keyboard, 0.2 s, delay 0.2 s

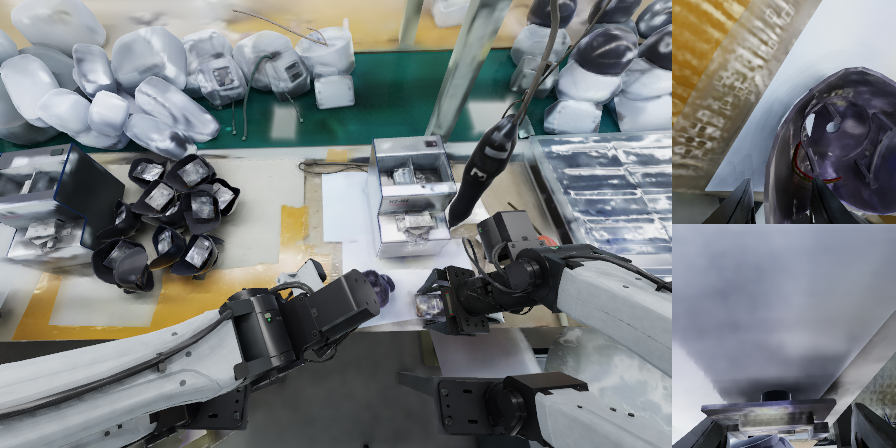R 160 523 85, -52 86 -3, 2 -3 -100, 60. L 19 502 76, 41 88 25, 67 -48 56, 28. Camera 543, -1 90 44, 100 2 0

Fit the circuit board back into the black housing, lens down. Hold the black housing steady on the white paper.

R> x1
